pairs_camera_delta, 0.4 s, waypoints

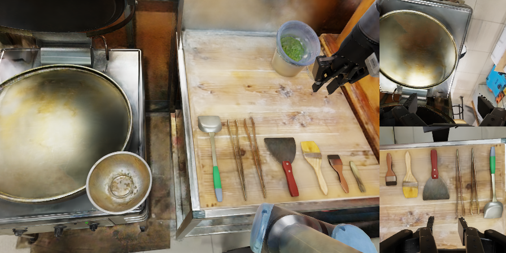R 337 -100 614, -12 48 87, -99 -4 -12, 37. L -567 -27 325, -22 -1 97, -96 15 -22, 87. Camera 830, 12 -48 -87

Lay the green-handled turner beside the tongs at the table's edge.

done
